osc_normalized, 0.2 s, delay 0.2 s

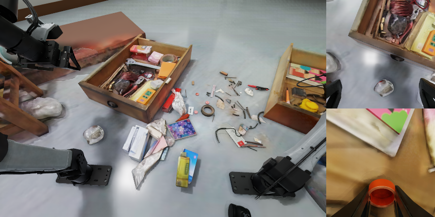R 420 -801 35, 35 -42 -84, -6 -90 43, 32. L 272 361 298, 46 -3 -89, -2 -100 2, 98. Camera -86 -7 557, 60 7 -80, 6 -100 -4

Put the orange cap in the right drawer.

[0.004, -0.001, -0.004, -0.010, 0.006, 0.010, 0.07, 0.000, 0.000, 0.000, 0.000, 0.000, 0.000, -1.00]
